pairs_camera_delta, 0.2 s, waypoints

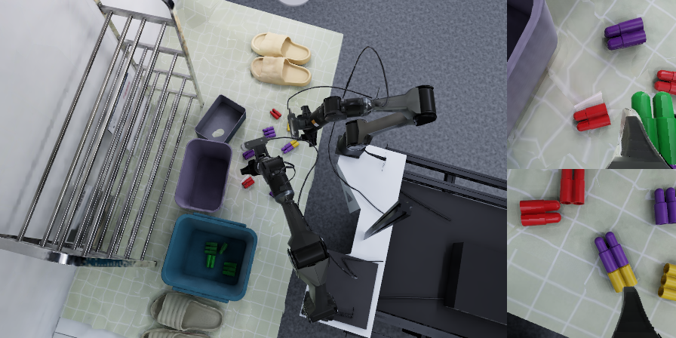R 161 -131 1259, -35 20 92, -19 -97 14, 41. L 15 -15 1223, -18 -6 98, 95 -28 15, 27. Camera 1309, 0 -26 -97

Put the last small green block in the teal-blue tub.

R: position x=-23 y=+21 z=+19 rotation rx=+1.5 ry=+12.0 rz=-21.2 grip=+1 | L: position x=-47 y=+65 z=-48 rotation rx=-3.6 ry=-3.5 rz=+1.0 grip=-27
